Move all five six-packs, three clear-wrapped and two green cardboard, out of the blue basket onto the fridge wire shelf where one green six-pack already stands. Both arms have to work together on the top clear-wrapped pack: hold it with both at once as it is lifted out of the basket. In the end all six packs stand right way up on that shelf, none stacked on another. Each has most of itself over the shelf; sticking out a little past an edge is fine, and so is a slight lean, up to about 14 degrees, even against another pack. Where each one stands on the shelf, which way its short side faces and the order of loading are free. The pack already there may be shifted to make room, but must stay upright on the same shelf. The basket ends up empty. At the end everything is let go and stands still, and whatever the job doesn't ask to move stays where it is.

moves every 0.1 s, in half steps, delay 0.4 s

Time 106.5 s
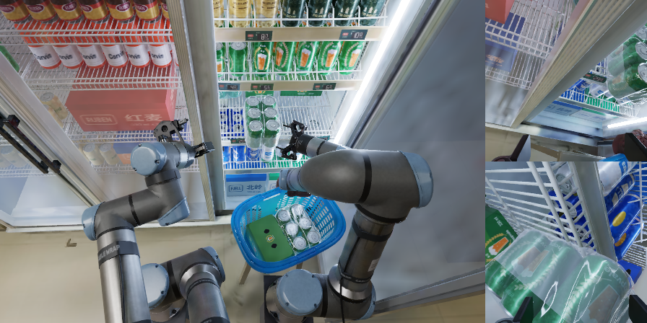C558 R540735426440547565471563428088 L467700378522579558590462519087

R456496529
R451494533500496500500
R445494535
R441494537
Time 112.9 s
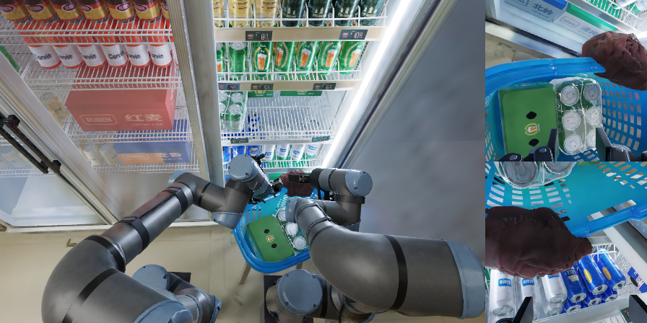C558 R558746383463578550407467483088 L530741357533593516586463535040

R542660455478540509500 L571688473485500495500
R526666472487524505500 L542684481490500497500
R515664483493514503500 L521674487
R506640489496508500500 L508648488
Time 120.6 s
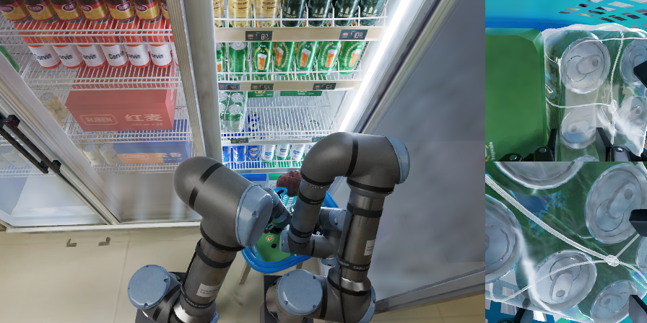C558 R572801368481589542417463542088 L554794348539592499584464541040

L486504493
L489504494
L491506495
L491506495
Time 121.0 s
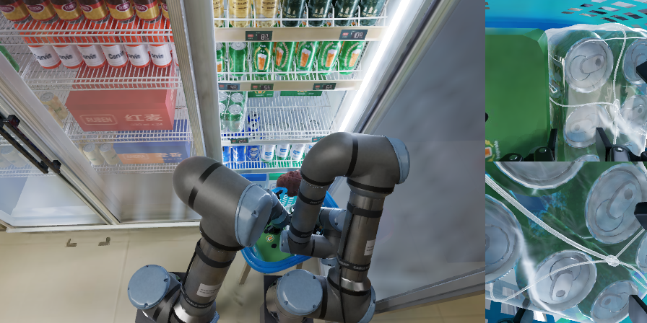C558 R572801368481589542417463542088 L553794348540592500584464541039

L492506497
L492506497
L492506497
L490506496
L486506493
L484506492
L484506492
L485506491
L488508492
L489508494
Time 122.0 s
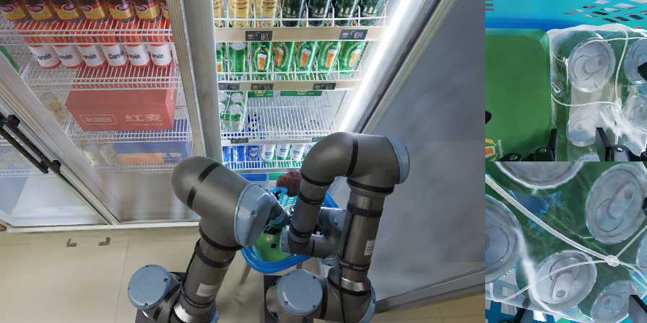C558 R572801368481589542417463542088 L552794348540592500584463540039

L491508493
L491508495
L491508495
L491508495
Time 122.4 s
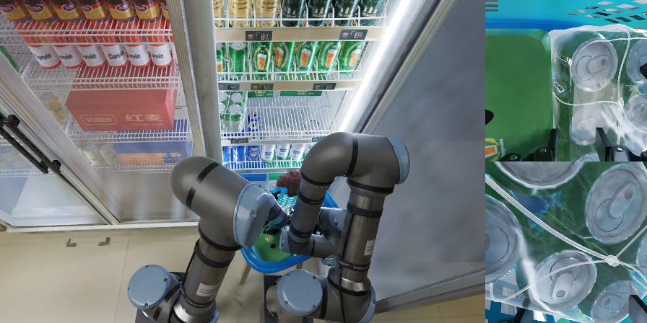C558 R572801368481589542417463542088 L551794347540592500584463540039

L491508495
L496504495
L499500498
L504502500
L510502503
L512506504
L515510505
L512514504
L510514503
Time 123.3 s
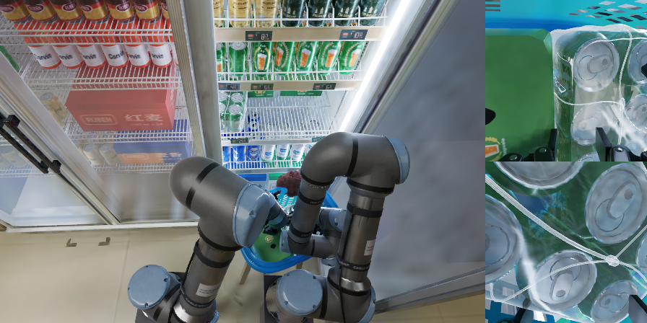C558 R572801368481589542417463542088 L551794347540592500584464541040

L510512503
L510508503
L508506503
L505504502
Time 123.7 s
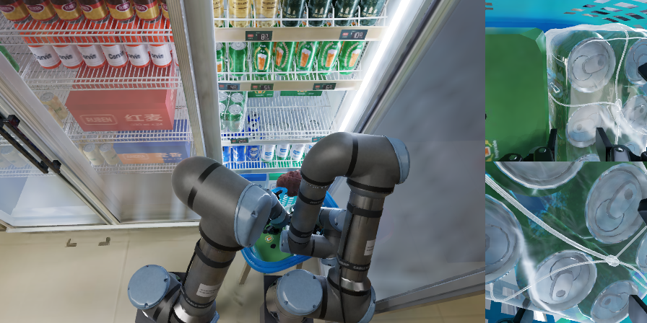C558 R572801368481589542417463542088 L553794348539592499584464541040

L503504501
hold
L499504498
hold
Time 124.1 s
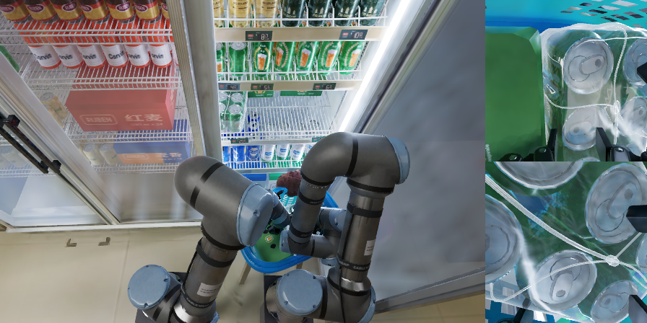C558 R572801368481589542417463542088 L554795348539592499584464541040

hold
hold
hold
hold
hold
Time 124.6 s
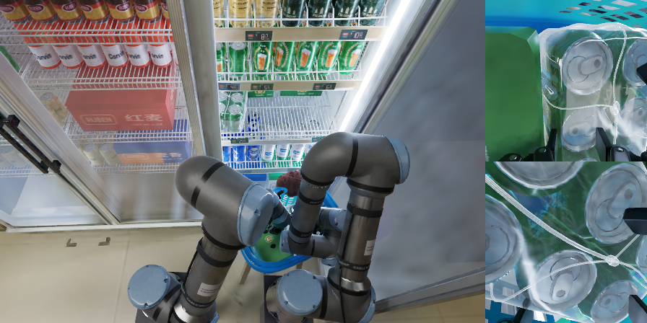C558 R572801368481589542417463542088 L554795348539592499584464541040

R498500501 L501500502
R496500500 L503502501
hold
hold
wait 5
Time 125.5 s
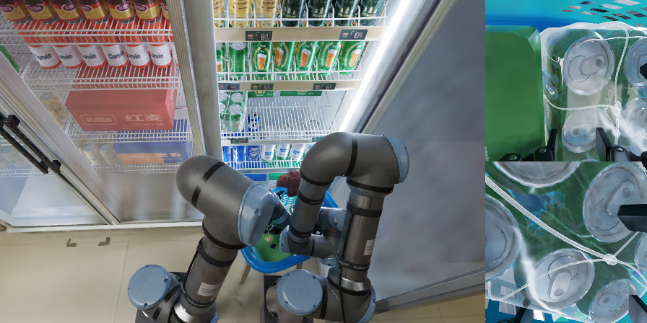C558 R571801368481589542417463541088 L554796348539592499584465541040

hold
L501498502
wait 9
R497500497 L503496501501500502500
R496500495500500504500 L505494502500502504500
R493498492 L508492503
R490498491 L509490505
R488498492 L509488507
R488498492 L511486506
R488490492 L512480508
R489482494 L512472508
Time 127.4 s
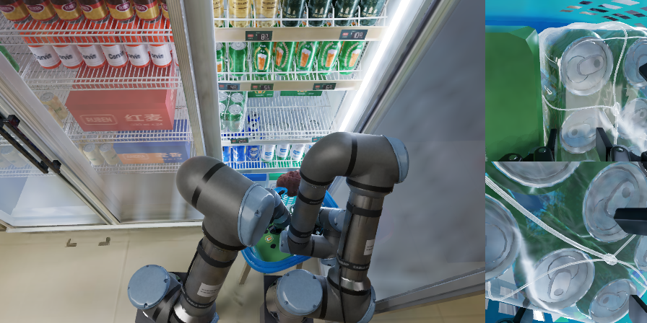C558 R571801368481589542417463542088 L555796348538593498585466541040

R489474494 L513464510
R491466495 L513458510
R491460495 L513450510504500494500
R491454495 L513444510504500494500
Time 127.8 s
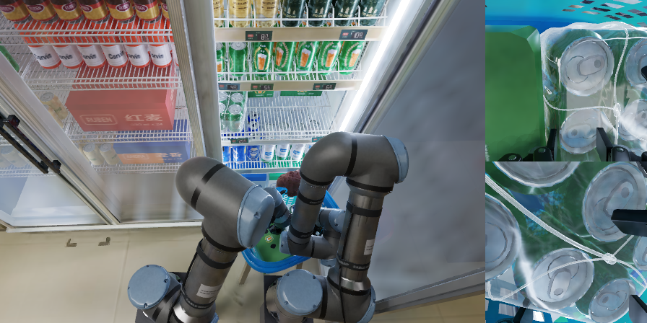C558 R571800367481588543417462542088 L554796348536593497586468541041

R491446495498496505500 L512436508502500495500
R489440494496496506500 L512428508
R489432494497494508500 L511422506
R489426494497494508500 L509416507
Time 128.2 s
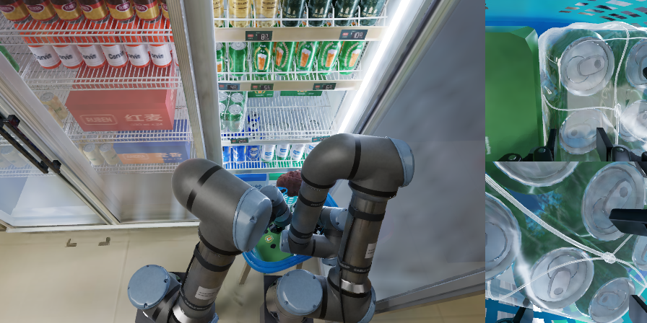C558 R571797368481588543417462542088 L554793348536593497586468541041

R489422494497496508500 L512414508
R490420496497496508500 L512412508
R490420496497496508500 L512410508504500494500
R490420496497496508500 L512410508504500494500
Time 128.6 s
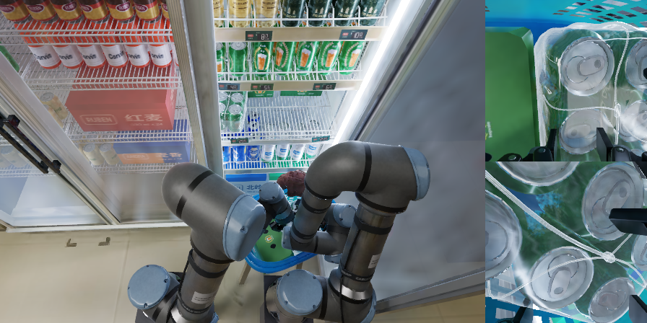C558 R571791368480589542417462541088 L555787348536593498585468541041

R488420496497496510500 L509408507504500494500
R487420494497494510500 L509408507
R480422493496494510500 L501410504
R474424489496494510500 L494414500
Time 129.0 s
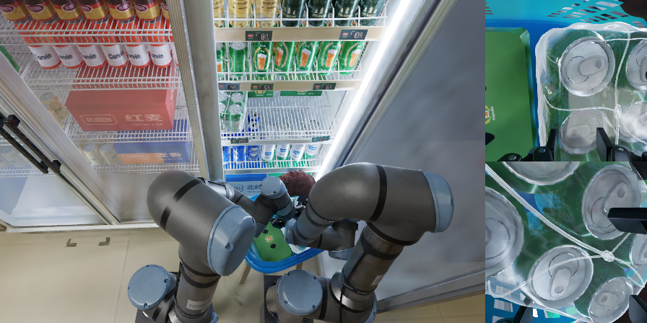C558 R571781367478589541418461541088 L555777348536593497585468541041

R464440485496494510500 L485430495
R456456481496496510500 L477446492
R451470479497496510500 L471460488
R456482483497496508500 L477472490
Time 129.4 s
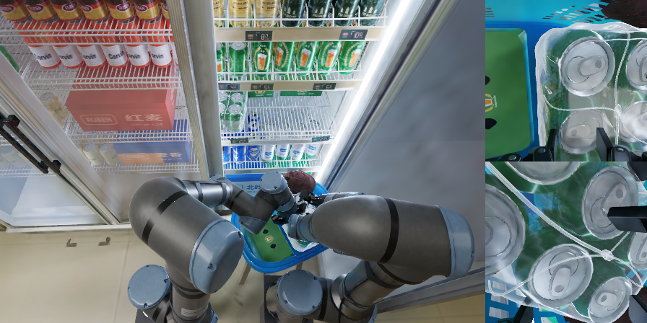C558 R571771367475588539418459540088 L554768348537593498585467541041

R453490480497496508500 L473480487
R453494480496496506500 L471484488
R451496479497496508500 L469486487
R456498483498498505500 L476488488
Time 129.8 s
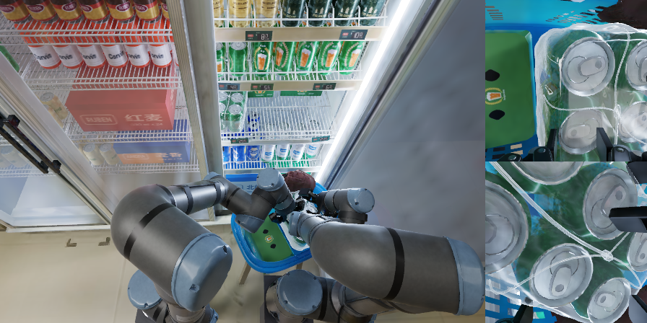C558 R568765366472588538419457539088 L551762347537593498585467541041

R456498481498498505500 L473488487
R453498480498498505500 L473490487
R453498480498498505500 L471490486
R458498482 L476490488
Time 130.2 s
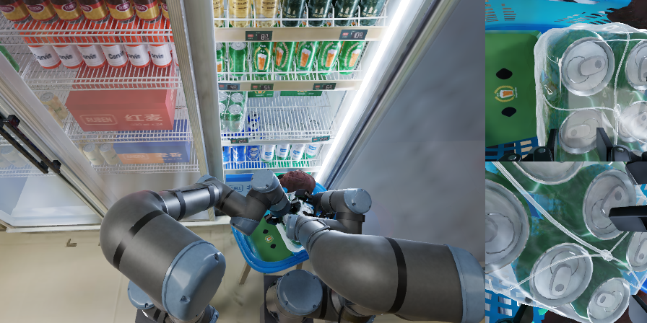C558 R563764364470588536419456539088 L547761345537593498585467541041

R458498482498498505500 L474490489
R458500482498498505500 L476490488
R459500484498498505500 L476490488
R461500483 L476490488
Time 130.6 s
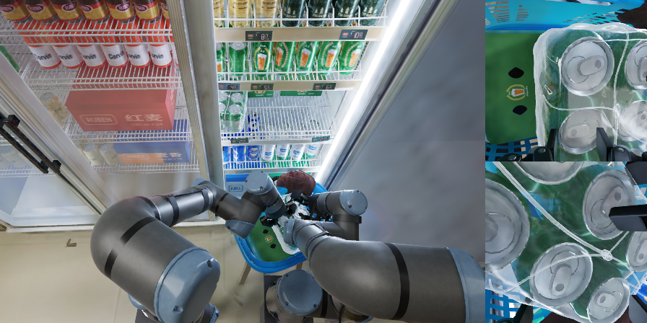C558 R559764362469588536419456539088 L543761343537593498585467541041

R466498486 L481490490
R469500487498498505500 L484492492
R471500488 L486494493
R472502490498498505500 L487494494
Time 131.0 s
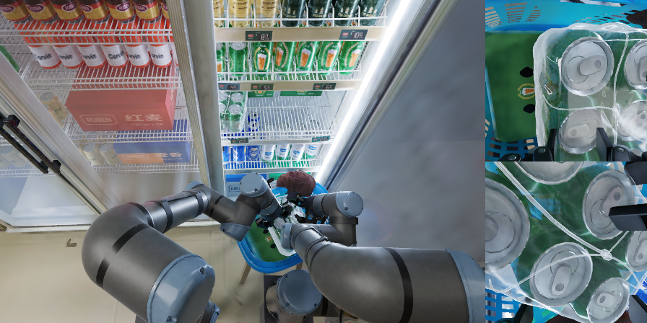C558 R555765360468588535419455539088 L539761342537593498585467541041

R472502490 L487496494
R475502491 L490496496
R475502491 L490496496
R477502492500498504500 L492494497
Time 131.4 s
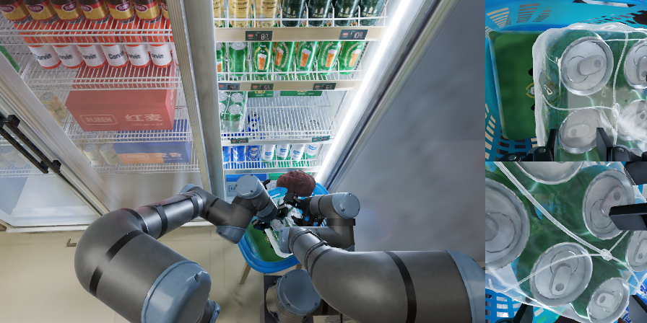C558 R552765359467588534420455539088 L536761340537593498585467541041

R480500493 L494494496
R483500494 L497494499
R485502495 L499496498
R485504495498496505500 L500496500
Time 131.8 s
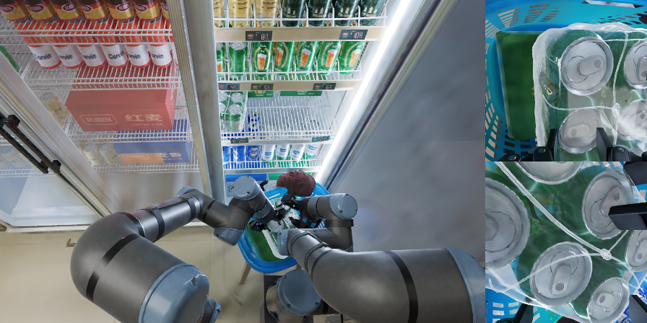C558 R550765358466588534420454539088 L534761339537593498585467541041

R488504496 L500498500
R488504496 L500498500
R488504496 L501498502
R488504498 L501498502
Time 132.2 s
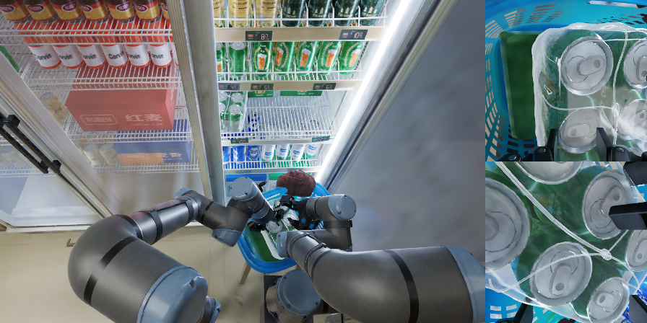C558 R549765357466588534420454538088 L532762339537593498585467541041

R488504498 L501498502
R488504496 L501500502
R487504494497498503500 L501500504
R489504494 L501500504
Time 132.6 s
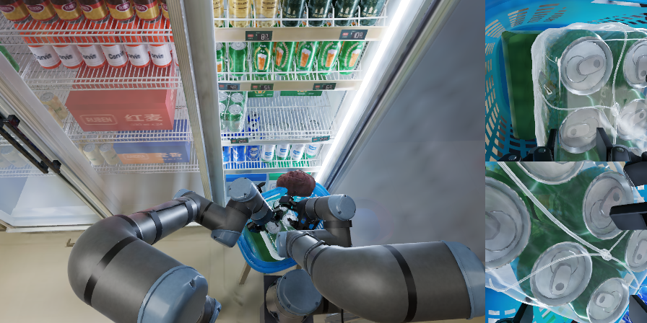C558 R548766357464588533420453538088 L532762338537593498585467541041

R489504494 L501500504
R489506494 L501502504
R487506494 L503500501
R488504496 L503500501
